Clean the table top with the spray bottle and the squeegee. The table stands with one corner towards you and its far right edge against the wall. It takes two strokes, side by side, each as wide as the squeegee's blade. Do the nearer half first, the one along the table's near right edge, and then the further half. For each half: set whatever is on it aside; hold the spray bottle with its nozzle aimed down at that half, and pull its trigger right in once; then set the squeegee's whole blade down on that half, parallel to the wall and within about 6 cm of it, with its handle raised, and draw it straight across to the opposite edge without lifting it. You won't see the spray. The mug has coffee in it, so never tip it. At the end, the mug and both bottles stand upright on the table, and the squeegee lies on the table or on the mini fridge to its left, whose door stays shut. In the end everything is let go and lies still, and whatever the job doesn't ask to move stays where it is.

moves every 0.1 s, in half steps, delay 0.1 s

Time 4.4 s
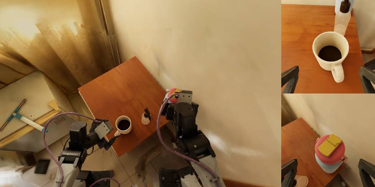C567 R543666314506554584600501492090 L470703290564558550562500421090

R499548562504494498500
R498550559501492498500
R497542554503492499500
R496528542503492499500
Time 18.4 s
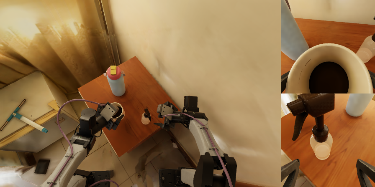C567 R525705308422558523525495597084 L474699313557549566573505432081

R498504487492500502500 L411508578492454502490
R499504490493500500500 L409500581496454502490
R499504490493500500500 L410500584495456501490
R499504490493500500500 L406506582492456502490
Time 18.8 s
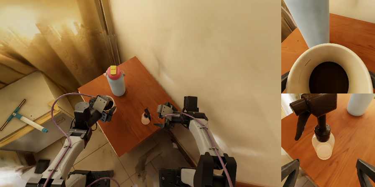C567 R525705307421558522525497597084 L461702325541553574587503450081

R498504492493500500500 L409512581487454502490
R500504493495500501500 L410518579487452502490
R480508495499492513500 L416534574487450502490
R462512498503482527500 L417552567487448502490
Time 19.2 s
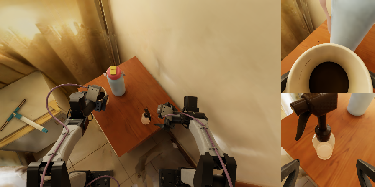C567 R525706307421558522525498597084 L450701337528554579594502465081

R441530498503474539500 L433570547489456503490
R428540500504468549500 L447576532492466502490
R432536505506470545500 L461560519498476503490
R441526510508474542500 L470548512501482503490
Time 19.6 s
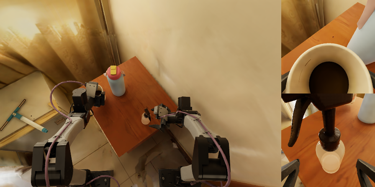C567 R518712306412546512515504599084 L443711344514560579598500482081

R455514513511480532500 L474558497496486502490
R465508517512484528500 L478578482486488504490
R478500515511490518500 L479588469477488503490
R490496510507496508500 L479586460473488503490
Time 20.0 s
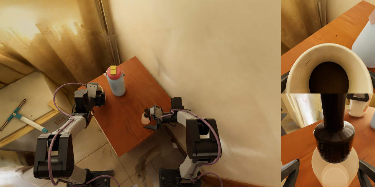C567 R510719306405530501503508600084 L442716346512559580599500485081

R496492507506498506460 L479576460473488503514
R499492506505498503460 L480576458473488503509
R498494503502498501460 L480574458473490503509
R498494503502500501460 L481578457471490502500
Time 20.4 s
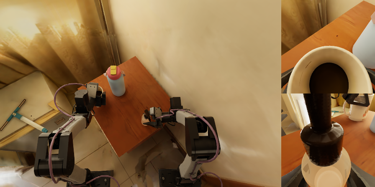C567 R509719307404527500501505600049 L442716347512558581599501485089

R498494503499500502460 L480582454468490503500
R498494503499500502460 L480584454468490503500
R499476502 L479570441468490503500
R498458503 L477554429468490503500
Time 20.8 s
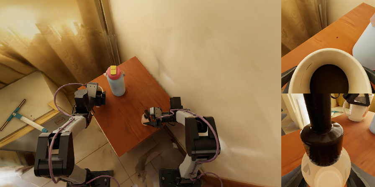C567 R509719307404527500501504600048 L442716347512557581599501485089

R495432509504502500490 L480532412470492504500
R492408518512504500490 L480510403472494505500
R484410532520506498490 L491500404479504509500
R478428543524510495490 L500508408481512512500
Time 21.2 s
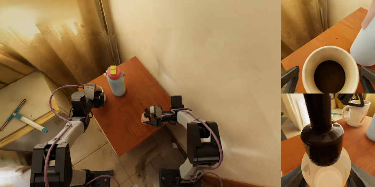C567 R508711308404526501502501600048 L440708342511554584599502486089

R472448560534516494490 L518526421489528519500
R471458573542520492490 L530536436498538524500
R476454597558522496490 L539540453506546529500
R479440620573522498490 L543530465516552532500
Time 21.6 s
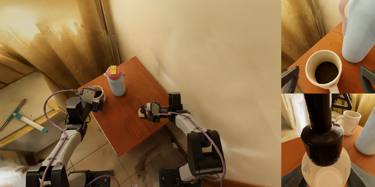C567 R503704313404527508505487599048 L444699336520546587595512472089

R486430631582524502490 L547512474526554536500
R490428637586522504490 L548502477530554536500
R489420639590526504490 L551498476533552538500
R484410639594528506490 L552498475532552540500
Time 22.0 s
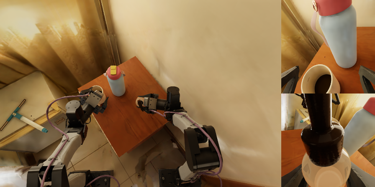C567 R501699328405521523512456589048 L452693335537531587581534453089

R479406631596530510490 L554504471532550540500
R477402630597530512490 L555506469533550538500
R484402620592530517490 L557510470534550536496
R488400609586528520490 L557514473535550534500
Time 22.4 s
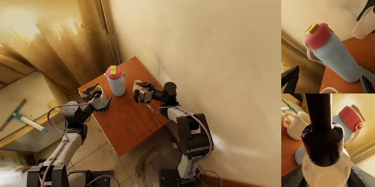C567 R496694345407507537520426565048 L460683334555515582559563449089

R495406585572524519490 L557522478535550532500
R500412567560520516490 L559522481536550530500
R504428544543518513490 L561516487537550528500
R506440529531516511490 L564512489535550527500
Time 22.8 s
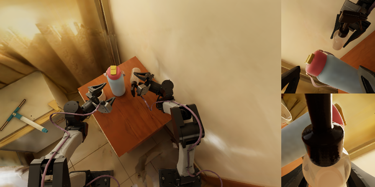C567 R494687356409491541527412540048 L468677331573503568535584459086

R507454520520514509490 L565520496526542522500
R507464520516512509490 L565532503517536519500
R509468521512512507490 L560548512502524513500
R509470521512512507490 L552558521490514510500
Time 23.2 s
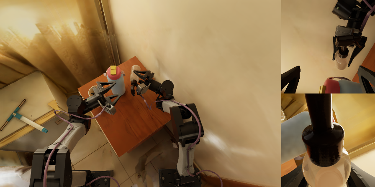C567 R494684356410487541529411534048 L479670331587496549516596478086

R509468521509512508490 L530562520480502507500
R507468520509512508490 L512566519475496504500
R509468521509512508490 L500570516470494504500
R509470521509512508490 L497572517468492503500
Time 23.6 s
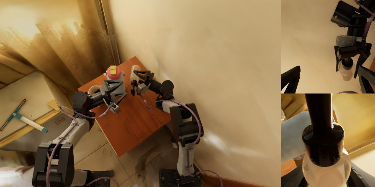C567 R494685356410487541529410534048 L485668331590495542512598485086

R509468521509512508490 L497572517467492501500
R509468521509512508490 L497572517467492501500
R509468521509512508490 L497572517466494503500
R509468521509512508490 L497574517464494502500
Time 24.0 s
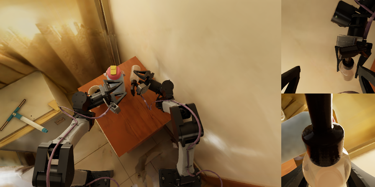C567 R494685356410487541529410534048 L485668331590495542512598486086

R509468521509512508490 L497574517464494502500
R508472518510512506490 L497574517462492501500
R505482515507508504490 L497576517462492501500
R502494508502506504490 L497574517464492502500
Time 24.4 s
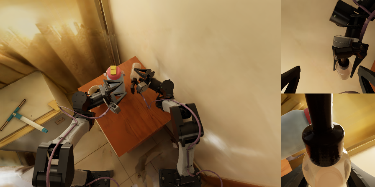C567 R494682358411484543531410530048 L485668331590495542512598487086

R501498505 L497576517462492501500
L497574517464492502500
L497576517462494501500
L498576515462494501500
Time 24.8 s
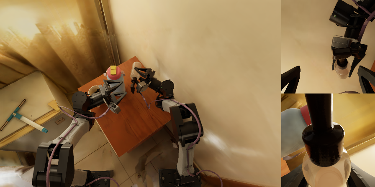C567 R495681359412482545533410528048 L485668331590495542512598487086

L498576515462494501500
L497574517464492502500
L497574517464492502500
L497574517464492502500
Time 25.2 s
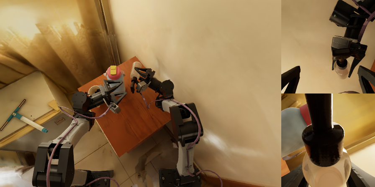C567 R495681359413482545534410528048 L485668331590495542512598487086

L497574517462492501500
L497574517462494501500
L497570512465494500500
L497564512467494501500
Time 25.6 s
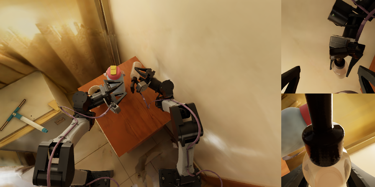C567 R495681359413482546534410528048 L485669332590495542512598485086

L498560511468494503500
L498560511467494501500
L497558510469494501500
L497558510469494501500
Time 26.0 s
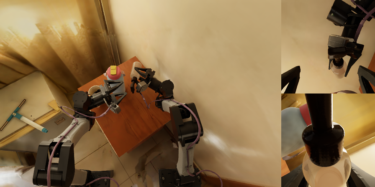C567 R495681359413482546534410528048 L485670332590496542512598484086

L498556511469494501500
L509562517469492501500
L522568522469492501500
L537574531468490500500
L547574539469488501500
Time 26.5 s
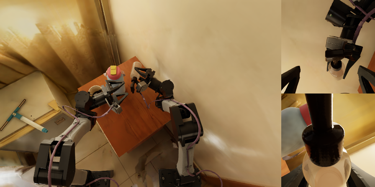C567 R495681359413482546534410528048 L487672332591497542512598483086

L543564541472486500500
L538558543474486501500
L527554541474486501500
L522552538474488501500
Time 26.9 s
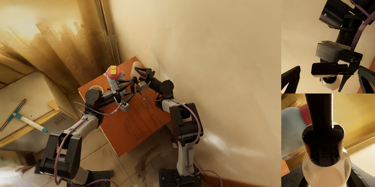C567 R495681359413482546534410528048 L495675335591497542512597481086

L512554528474488501500
L504554521473490503500
L497554517473490503500
L495554516475492504500
